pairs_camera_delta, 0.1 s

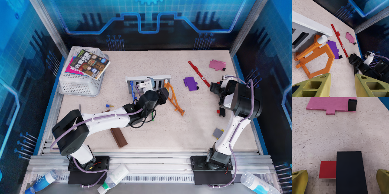R 473 -73 1133, 17 -47 87, 98 16 -10, 79. L 83 -30 883, 53 -52 67, 66 -24 -71, 27. Camera 970, -1 -49 -87

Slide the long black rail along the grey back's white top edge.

R: position x=+3 y=-10 z=-7 rotation rx=+1.9 ry=+1.2 rz=-0.2 grip=+1 | L: position x=+0 y=+0 z=+0 rotation rx=-0.1 ry=-0.1 rz=+0.1 grip=+1
